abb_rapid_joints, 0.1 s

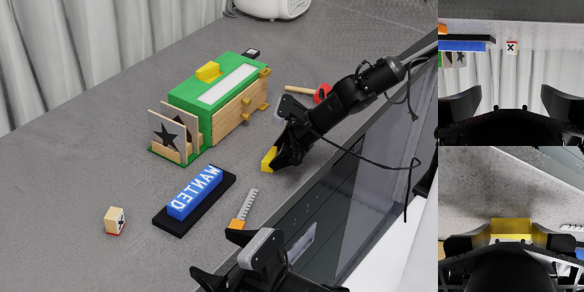R joints 48 91 -50 -31 20 46, 295 -47 29, 54 27 -80, -44 90 1, 59. L joints 0 0 1 7 12 -9, 184 303 105, 99 2 -14, -2 100 -3, 89. Camera -188 752 806, 49 -60 -63, -78 -63 0
T_ROB_R: MoveAbsJ [47.9,90.8,-49.5,-31.0,20.0,46.3], vmax, fine, tool0;
T_ROB_R: g_MoveTo 59.3;
T_ROB_L: MoveAbsJ [-0.2,-0.3,1.5,7.5,11.7,-9.3], vmax, fine, tool0;
T_ROB_L: g_MoveTo 88.6;

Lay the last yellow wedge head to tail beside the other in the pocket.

T_ROB_R: MoveAbsJ [46.9,88.1,-55.5,-22.6,27.2,37.1], vmax, fine, tool0;
T_ROB_R: g_MoveTo 18.1;
